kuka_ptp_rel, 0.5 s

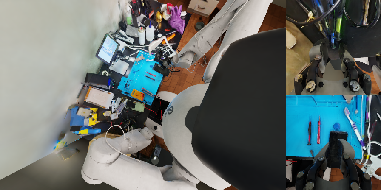R joints -104 21 52 -140 15 34 -17, 263 -331 117, 58 5 -81, 9 -100 0, 17. L joints -14 -85 78 -126 -80 35 36, 200 254 16, 23 21 -95, -34 -90 -28, 21. Camera 236 33 895, 5 -10 -99, -90 -44 0

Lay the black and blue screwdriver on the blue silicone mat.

R: GRIP(17.2)
L: PTP_REL {A1 0.82, A2 -0.10, A3 0.14, A4 0.85, A5 0.18, A6 -0.14, A7 -0.04}
L: GRIP(21.4)
